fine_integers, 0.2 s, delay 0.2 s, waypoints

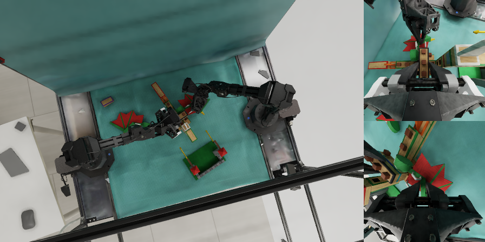R 138 -107 90, -16 44 -88, 79 -47 -38, 15. L 82 -9 143, 24 -64 -73, -94 -35 0, 31. Camera -94 22 1495, 12 -4 -99, -24 -97 1
13754,-10694,9001,-23459,-12449,-872,1486,8216,-923,14299,21278,-14703,8393,3085

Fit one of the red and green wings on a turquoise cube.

13645,-10689,8973,-23412,-12540,-851,2400,8229,-921,14300,21385,-14666,8387,4376
